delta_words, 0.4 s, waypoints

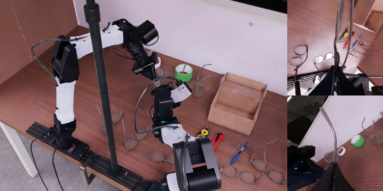R 97 762 797, 22 9 97, 62 76 -21, 4. L 43 779 848, 50 84 -23, 85 -52 -5, 4. Camera 1021, 0 72 70, 100 0 0

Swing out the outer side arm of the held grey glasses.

R right 5 down 3 away 1 cw 4 tipright 2 open 21 L right 5 down 1 near 8 tipnear 8 ccw 6 tipleft 2 close 4
